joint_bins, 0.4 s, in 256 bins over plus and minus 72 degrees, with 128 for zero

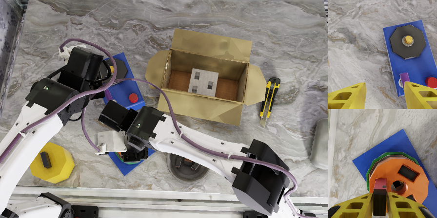R joints 63 120 100 -56 -9 -35, 184 119 98, -4 30 -95, 99 15 1, 13. L joints -24 80 71 -51 -22 -29, 337 232 207, 56 17 -81, 24 -97 -4, 38. Camera -3 -5 935, 35 3 -94, 4 -100 -2

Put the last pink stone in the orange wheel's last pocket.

128 129 125 129 128 128 0 128 128 128 128 128 128 108
